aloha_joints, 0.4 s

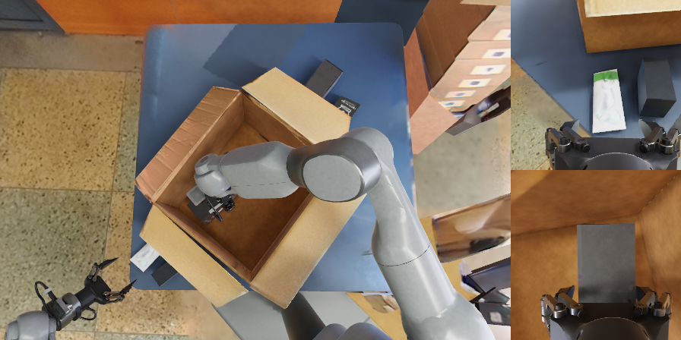R joints 44 76 -119 78 74 -23 -34, 521 -87 71, 0 11 -99, 100 -1 0, 89. L joints -22 -45 94 -51 -55 -20 60, 542 269 77, 1 -65 -76, -100 -1 0, 89. Camera 357 -101 1138, 13 -12 -98, -68 -74 0
[-0.377, -0.790, 1.632, -0.895, -0.952, -0.346, 1.039, 0.99, 0.765, 1.318, -2.079, 1.370, 1.292, -0.402, -0.589, 0.99]

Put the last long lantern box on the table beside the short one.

[-0.395, -0.751, 1.608, -0.904, -0.930, -0.346, 1.086, 1.00, 0.765, 1.318, -2.079, 1.370, 1.291, -0.402, -0.589, 1.00]
